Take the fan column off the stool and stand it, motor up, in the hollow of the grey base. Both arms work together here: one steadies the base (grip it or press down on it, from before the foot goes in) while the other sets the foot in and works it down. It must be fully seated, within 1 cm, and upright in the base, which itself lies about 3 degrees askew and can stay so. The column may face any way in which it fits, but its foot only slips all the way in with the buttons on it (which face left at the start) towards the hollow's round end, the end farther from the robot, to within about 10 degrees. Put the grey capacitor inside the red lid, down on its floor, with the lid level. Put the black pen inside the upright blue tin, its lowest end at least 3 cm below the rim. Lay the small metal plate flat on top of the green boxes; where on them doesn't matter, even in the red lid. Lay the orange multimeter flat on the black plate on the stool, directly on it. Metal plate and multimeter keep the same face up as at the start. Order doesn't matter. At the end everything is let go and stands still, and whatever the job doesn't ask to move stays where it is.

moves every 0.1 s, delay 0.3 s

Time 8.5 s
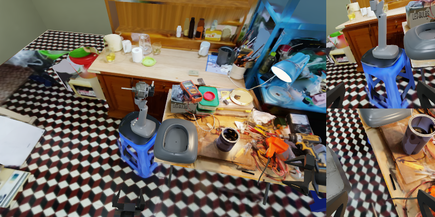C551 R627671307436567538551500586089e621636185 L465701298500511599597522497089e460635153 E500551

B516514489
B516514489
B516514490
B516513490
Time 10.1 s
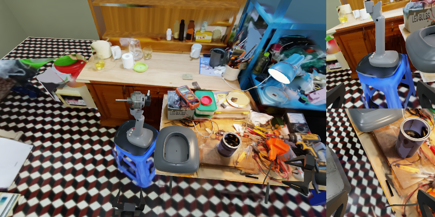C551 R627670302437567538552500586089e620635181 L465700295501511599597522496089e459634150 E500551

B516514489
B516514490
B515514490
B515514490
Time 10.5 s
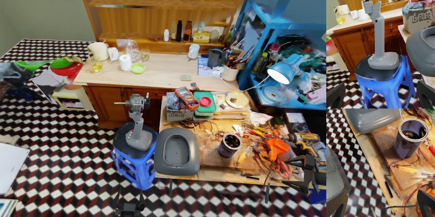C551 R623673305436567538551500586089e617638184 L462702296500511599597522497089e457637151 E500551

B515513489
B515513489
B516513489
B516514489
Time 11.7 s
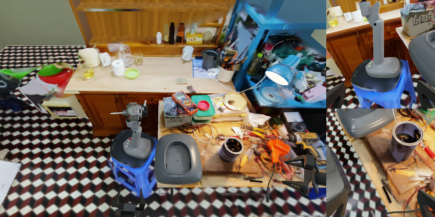C551 R624671304437567538552500586089e618636183 L462701297501511599597522497089e457635152 E500551

B516514489
B516514490
B516514490
B515514490
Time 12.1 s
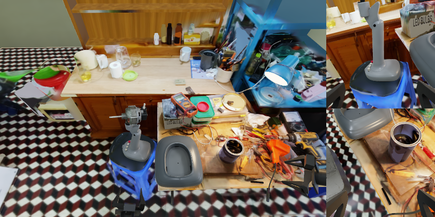C551 R626673306437567538552500585089e618638185 L464703300502511599597522496089e457637155 E500551

B515514489
B515513489
B515513489
B515513490
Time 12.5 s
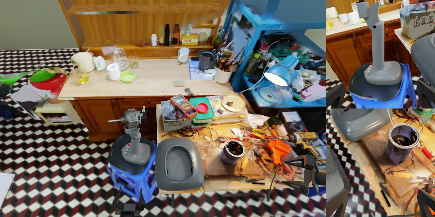C551 R627672306437567538552500586089e620637184 L465701298501511599597522496089e459636153 E500551

B515514490
B515514490
B515514490
B516514489
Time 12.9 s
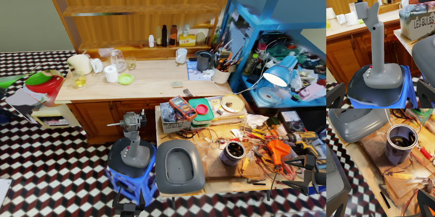C552 R624676300437567539552500585089e616641179 L462706293502511599597522496089e455640149 E500551

B516514489
B516514489
B515514490
B515513490
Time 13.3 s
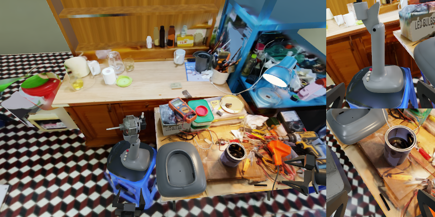C551 R620672302437567538552500586089e613637181 L458701295501511599597522497089e452636150 E500551

B515513490
B515513490
B515514490
B515514489
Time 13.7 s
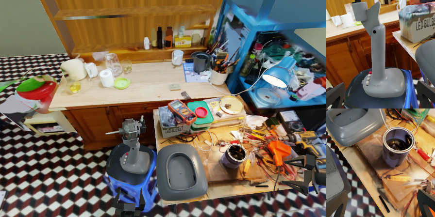C551 R630668305437567538551500586089e624633184 L468698296501511599597522497089e463632152 E500551

B515514489
B515514489
B515514489
B515514490
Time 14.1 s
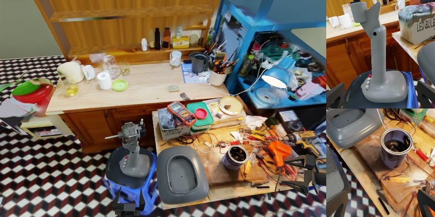C551 R621674306437567538552500586089e614639185 L459703298501511599597522497089e453638153 E500551

B515514490
B515514490
B515514490
B511510492
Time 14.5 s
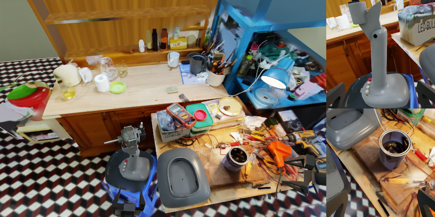C551 R625671304437567538551500586089e619636183 L463701295501511599597522497089e458635151 E500551

B508507496
B504504498
hold
hold
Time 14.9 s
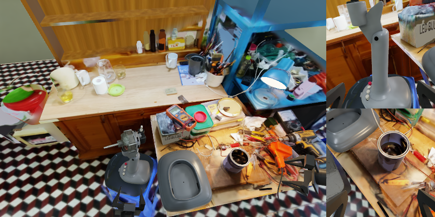C551 R627672304437567538552500585089e620637183 L465702297502511599597522496089e459636152 E500551

hold
R501503500499498497500
R502506499498496495500
R503511499497493492493
R507512499497492489493e527482502
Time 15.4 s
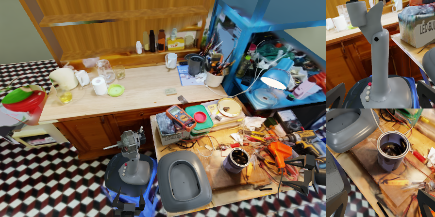C551 R627672304437568538552500586089e621637183 L465702297501511599597522496089e459636152 E500551

R509515499496491486490e532479503
R511517496495490485494
R511517497496489485491
R510518499496489485494
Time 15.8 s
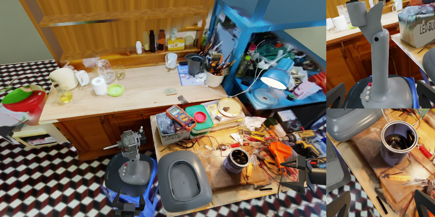C551 R627678303442576530544498590081e625634184 L465702297501511599597522496089e459636152 E500551

R510518499496489485490
R510516501496489485493
R511515502496489485490e520485514
R511515502497489485494e518486515
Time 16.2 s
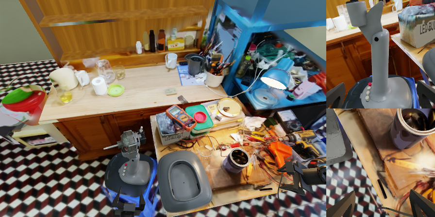C551 R629688300455588515528498596068e634629186 L465702297501511599597522496089e459636152 E500551

R512516501497489485490
R511519501496490485493
R509523502496490486490
R510524504497490486494
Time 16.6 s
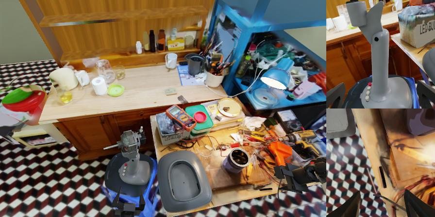C551 R632696299473596503513500599054e640625191 L465702297501511599597522496089e459636152 E500551

R510531504497491487493
R509538504498493490500
R506536505499497495500
R502531504
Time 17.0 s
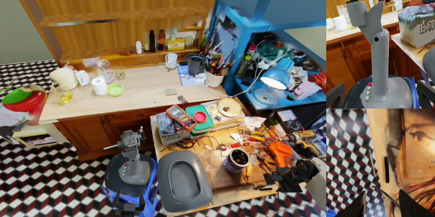C551 R634708298493600494498506600042e642624196 L465702297501511599597522496089e459636152 E500551

R499521504
R499514503
R501506503
R501500503
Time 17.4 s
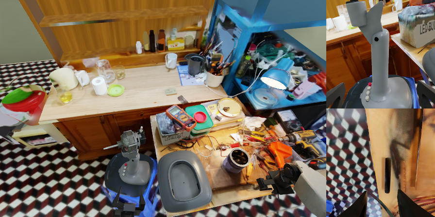C551 R637722298500600492494508599039e639628201 L465702297501511599597522496089e459636152 E500551

R501498503
R501498502
R501498502
R501498502
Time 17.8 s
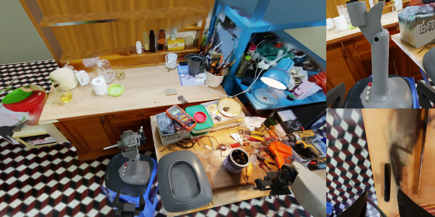C551 R636726298500600492494508600039e637629202 L465702297501511599597522496089e459636152 E500551

R501498502
R500498502
R500499501
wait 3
R501505501500499500494
R503512503501499500494
R502514503501500500492
R499513501500500500495
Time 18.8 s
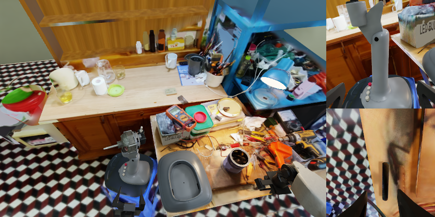C551 R637726299500600493494507600037e637629203 L465702297501511599597522496089e459636152 E500551

R498508500
R499505501
R500503501
R500503501
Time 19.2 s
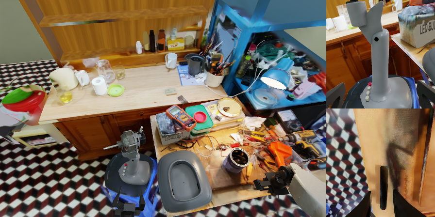C551 R638731299501600493493507600028e636631204 L465702297501511599597522496089e459636152 E500551

R499501500500500501473
R498500500500500501473
R499500500500501500488
R499499500500501500492
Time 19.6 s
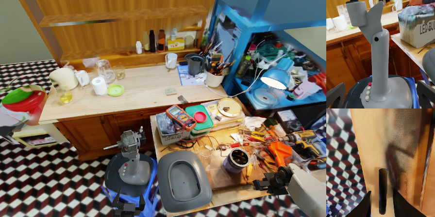C551 R638732300501600493493507599020e635631205 L465702297501511599597522496089e459636152 E500551

R499499501500500500492
R499500500500500500492
R497490501
R496481502
R493468506
R492461508500501500492
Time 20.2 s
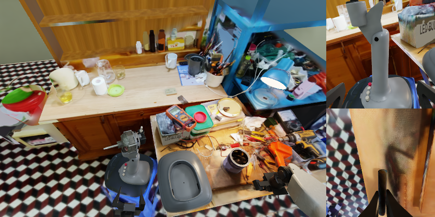C551 R637732300501600493492507599009e635631205 L465702297501511599597522496089e459636152 E500551

R489454511501503501492
R484450514501504501492
R480449515502505502492
R479449517502506502492
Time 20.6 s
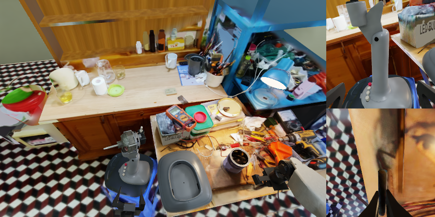C551 R633720304500600494494506600009e637630204 L465702297501511599597522496089e459636152 E500551

R476452520502506502492
R473455523503506503492
R465463531504506503492
R460471534503507503492e496502531
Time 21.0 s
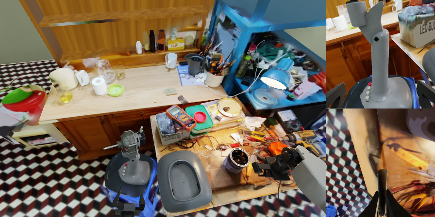C551 R625701309496600495502505600009e638629206 L465702297501511599597522496089e459636152 E500551

R455483536503506503492e492503535
R460488536503505502492
R473499530503504502492
R479510521501503502492
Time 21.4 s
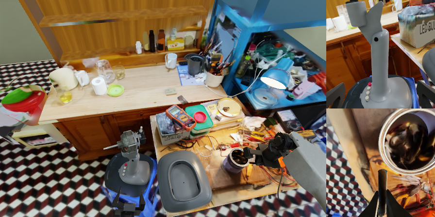C551 R610689319492600499511502599009e636631214 L465702297501511599597522496089e459636152 E500551

R489516508e497500510
R497517500e504495504
R504506499
R509499501
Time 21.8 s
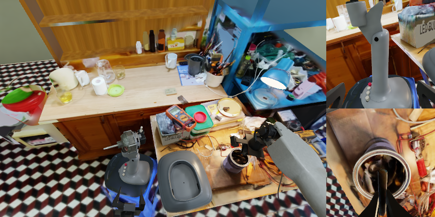C551 R599690331489599503516499599009e630634223 L465702297501511599597522496089e459636152 E500551

R505497501
R503498501
R503498501
R503498501
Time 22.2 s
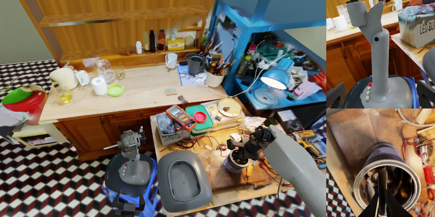C551 R598694329488599501517501599009e631634224 L465702297501511599597522496089e459636152 E500551

R502498500
R502498500
hold
hold
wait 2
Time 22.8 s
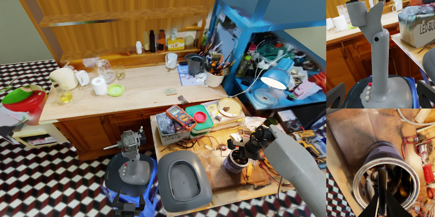C551 R598694329489599501517501599009e631633224 L465702297501511599597522496089e459636152 E500551

R505505502
R509512504
R507519503
R501522501
R496523500
R495524499
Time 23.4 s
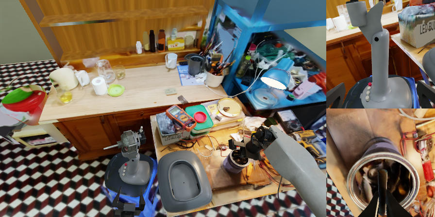C551 R601697330490599501517500599009e631633224 L465702297501511599597522496089e459636152 E500551

R496519499
R497514499
R497506500500500501514
R496501501500500501510
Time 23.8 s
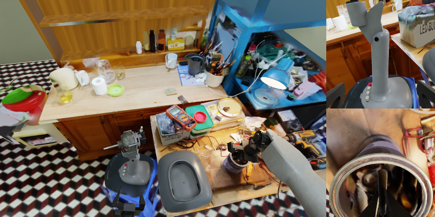C551 R602706331490599501518500598009e628635225 L465702297501511599597522496089e459636152 E500551

R496500500500500500508
R496500500
R497500500
R497500500
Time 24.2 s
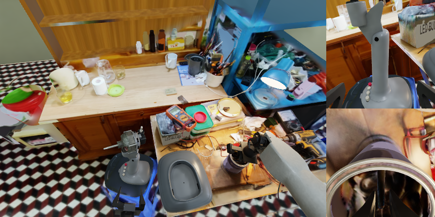C551 R602708331490599502518500598018e627636225 L465702297501511599597522496089e459636152 E500551

R497499500
R498499500
hold
hold
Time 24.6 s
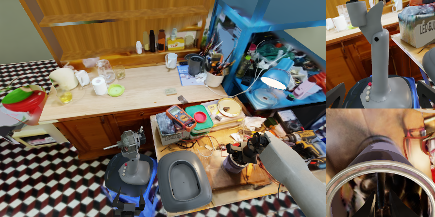C551 R602708331490599502518500598018e627636225 L465702297501511599597522496089e459636152 E500551

hold
R500489500
R500480500
R501466500
R504457500
R494461512502504504509
R480470523503508509509
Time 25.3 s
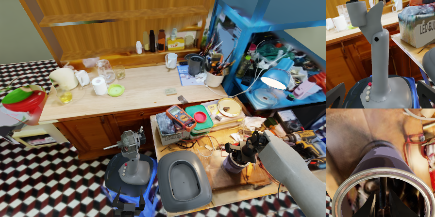C551 R599704330489599501517501599018e627636225 L465702297501511599597522496089e459636152 E500551

R464486532503511513515
R454497534503511515511e469514522
R453504536503512515517e464515521
R458503536503512514512
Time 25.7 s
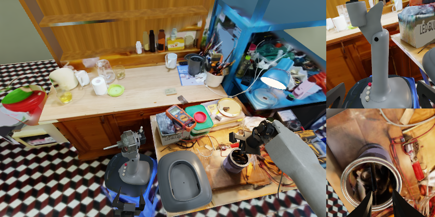C551 R597690337483598505525499597028e627635228 L465702297501511599597522496089e459636152 E500551

R464517533503511512513
R467532527502509511508
R480546514500505506505
R489550504499501503500
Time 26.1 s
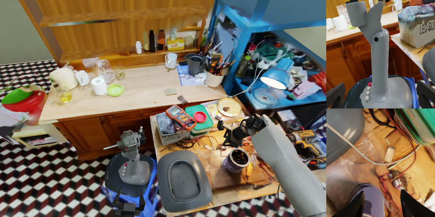C551 R580692351466593514540501591048e614641235 L465702297501511599597522496089e459636152 E500551

R498543501
R501535501
R500526504
R500522506
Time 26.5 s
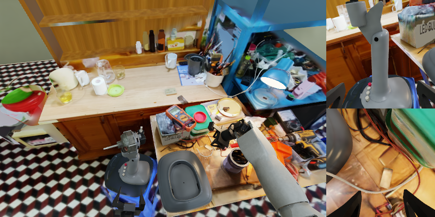C551 R573710357460590517545503589054e601645240 L465702297501511599597522496089e459636152 E500551

R498518504
R498515502
R499508500
hold
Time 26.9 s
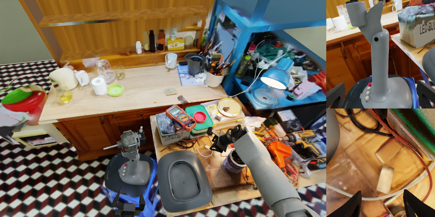C551 R574721358460590518546503589054e597645243 L465702297501511599597522496089e459636152 E500551

hold
hold
hold
hold
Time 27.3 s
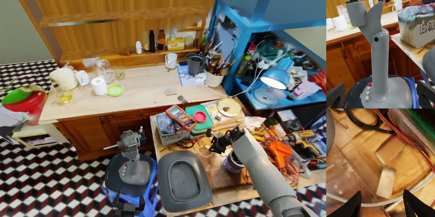C551 R574725358460590517546504589054e596645245 L465702297501511599597522496089e459636152 E500551

R499503502499501499493
R497508504499501498493
R495510505499501498490
R494510504499501498494
R497510502
R499510501
R500507500
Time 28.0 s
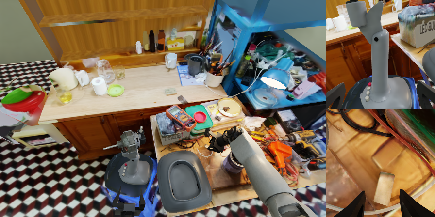C551 R572727359461591517547503588042e594644247 L465702297501511599597522496089e459636152 E500551

R500505500
R500504500
R500503501
R500503500
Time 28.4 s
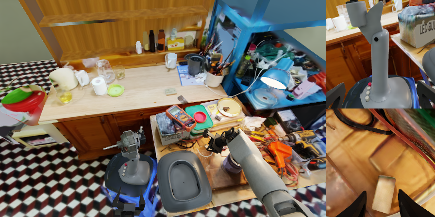C551 R572731360462591517548504588041e592644249 L465702297501511599597522496089e459636152 E500551

R500504499
R500503499499500500460
R500502498499500500460
R501502501501500499476
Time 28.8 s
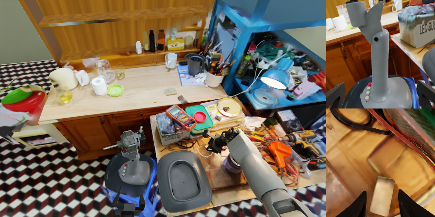C551 R572732360462591517548503588041e592644249 L465702297501511599597522496089e459636152 E500551

R501502500501500499477
R501502500501500499477
R497499501
R493495502
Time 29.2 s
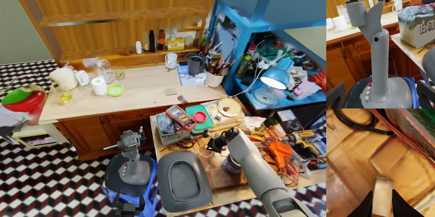C551 R571732360461591516547505588025e591644250 L465702297501511599597522496089e459636152 E500551

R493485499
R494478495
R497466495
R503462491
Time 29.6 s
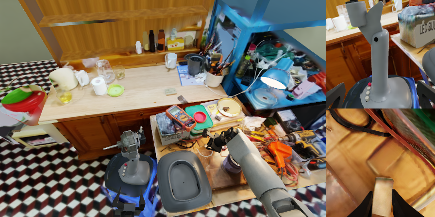C551 R571731361463591517548503588025e592644249 L465702297501511599597522496089e459636152 E500551

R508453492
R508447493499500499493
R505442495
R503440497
